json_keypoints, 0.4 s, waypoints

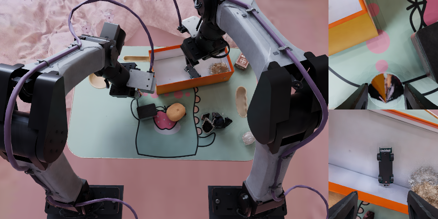R 396 -91 108, 2 11 -99, 50 -86 -9, 52. L 326 93 32, -4 -38 -92, -99 16 -2, 37. Camera 48 4 714, 30 0 -95, 1 -100 0
{"right": {"points": [393.4, -104.0, 227.6, 377.8, -59.4, 111.6, 413.6, -121.7, 105.2]}, "left": {"points": [331.4, 138.4, 143.1, 297.9, 97.5, 31.7, 354.2, 88.4, 32.7]}}

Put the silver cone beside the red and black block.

{"right": {"points": [394.8, -99.1, 222.6, 381.5, -56.8, 105.4, 416.6, -119.5, 100.9]}, "left": {"points": [333.0, 139.4, 131.7, 300.1, 96.1, 21.4, 352.8, 87.4, 22.1]}}
